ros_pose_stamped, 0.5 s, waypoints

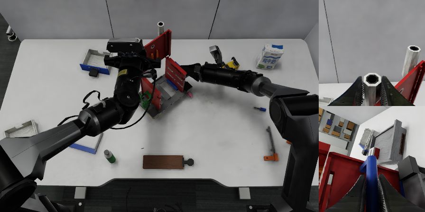R 475 -57 110, 36 90 -24, 33 -37 -87, 13. L 431 87 294, 97 -6 -25, -6 -100 2, 18. Camera -14 16 840, 43 1 -90, 2 -100 0
right_pose: {position: {x: 0.4748, y: -0.0571, z: 0.1097}, orientation: {x: -0.788, y: -0.033, z: -0.251, w: 0.562}}
right_gripper: {position: 0.0128}
left_pose: {position: {x: 0.4306, y: 0.0868, z: 0.2939}, orientation: {x: 0.791, y: -0.017, z: 0.611, w: 0.025}}
left_gripper: {position: 0.0179}

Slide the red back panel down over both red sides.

right_pose: {position: {x: 0.4748, y: -0.0575, z: 0.1098}, orientation: {x: -0.787, y: -0.031, z: -0.249, w: 0.564}}
right_gripper: {position: 0.0000}
left_pose: {position: {x: 0.4301, y: 0.0852, z: 0.2843}, orientation: {x: 0.793, y: -0.019, z: 0.609, w: 0.020}}
left_gripper: {position: 0.0000}
